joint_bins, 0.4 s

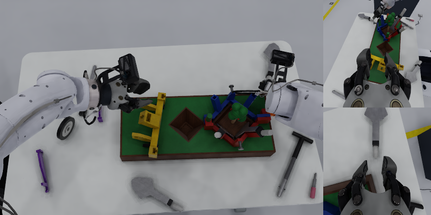R joints -8 -59 -39 -63 50 32 0, 614 -327 52, 62 -20 -76, -30 -95 0, 37. L joints -17 -61 61 -73 11 -39 33, 516 87 231, 15 -89 -44, -99 -17 0, 34. Camera 139 72 1019, 39 -2 -92, -6 -100 0

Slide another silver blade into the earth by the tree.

123 124 129 137 129 126 126 87 128 128 128 128 128 128 128 82
